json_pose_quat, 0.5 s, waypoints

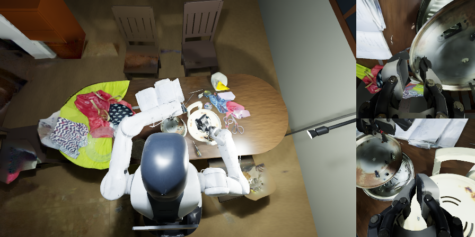R 412 -203 195, 61 69 -40, 70 -70 -16, 0. L 464 -1 163, 10 19 -98, -95 -29 -15, 16. Camera 66 -49 1324, 31 -2 -95, -2 -100 1
{"right": {"position": [0.412, -0.203, 0.195], "rotation": [0.268, -0.789, -0.279, -0.478], "gripper": 0.000}, "left": {"position": [0.464, -0.001, 0.163], "rotation": [0.105, -0.802, 0.588, 0.017], "gripper": 0.016}}

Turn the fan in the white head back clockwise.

{"right": {"position": [0.410, -0.234, 0.203], "rotation": [0.265, -0.789, -0.277, -0.480]}, "left": {"position": [0.460, -0.031, 0.141], "rotation": [0.114, -0.800, 0.588, 0.020], "gripper": 0.000}}
